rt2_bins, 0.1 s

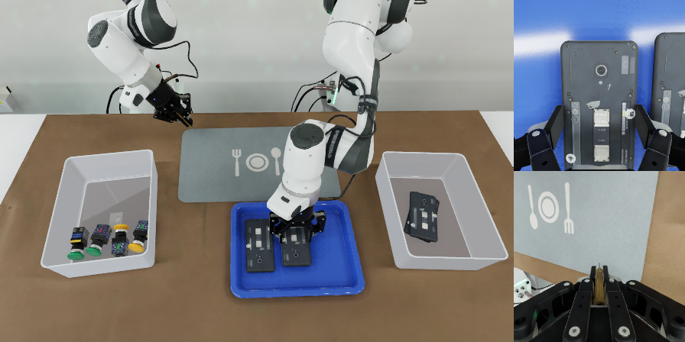R 319 -208 115, -3 47 -88, 6 -88 -47, 11. L 671 97 22, 23 2 -97, 0 -100 -2, 75. Camera 1037 -33 853, -58 3 -81, 3 100 2

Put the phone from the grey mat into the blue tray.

0 128 128 128 128 128 128 255 128 128 129 128 128 128 154
